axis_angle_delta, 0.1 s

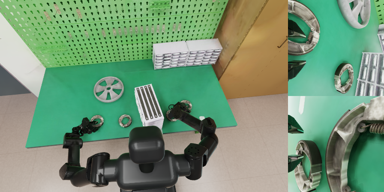R 523 -405 37, 25 -62 -74, 92 39 0, 45. L 435 388 33, 49 -66 -57, -80 -60 1, 45. Camera -119 5 1371, 52 -2 -85, -6 -100 -2

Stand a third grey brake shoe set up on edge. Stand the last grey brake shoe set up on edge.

right position: -0.7 1.4 2.5; rotation: 0.00 -0.07 1.00 6.1; gripper: 4.6
left position: -0.8 -0.4 2.4; rotation: 0.52 -0.54 -0.66 0.8; gripper: 4.6
